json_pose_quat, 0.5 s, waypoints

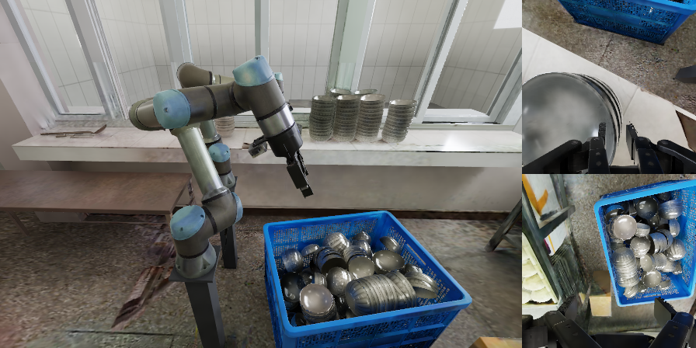R 372 -343 288, 46 -1 -89, 3 100 0, 88. L 351 574 132, 15 5 -99, -88 -45 -15, 26. Camera 269 -833 612, -3 86 -51, 100 3 0
{"right": {"position": [0.372, -0.343, 0.288], "rotation": [0.237, 0.017, 0.971, -0.002], "gripper": 0.088}, "left": {"position": [0.351, 0.574, 0.132], "rotation": [0.060, -0.850, 0.521, -0.049], "gripper": 0.026}}

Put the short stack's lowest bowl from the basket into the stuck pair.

{"left": {"position": [0.347, 0.571, 0.166], "rotation": [0.060, -0.848, 0.525, -0.045], "gripper": 0.087}}
